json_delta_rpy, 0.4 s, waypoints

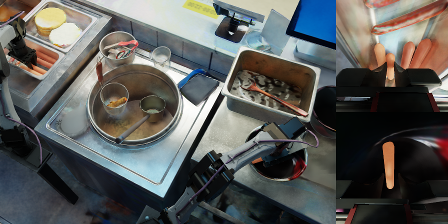R 373 -543 141, 27 -17 -95, -71 -70 -8, 45. L 342 575 53, -2 18 -98, 100 1 -2, 19. Camera -178 -437 1218, 45 24 -86, 47 -88 0

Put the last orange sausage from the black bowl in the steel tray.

{"right": {"position": {"x": 0.1, "y": 0.0, "z": 1.6}, "rotation": {"roll": -0.1, "pitch": -0.2, "yaw": 0.0}, "grip": 0.48}, "left": {"position": {"x": 0.1, "y": 0.0, "z": 0.0}, "grip": 0.00}}
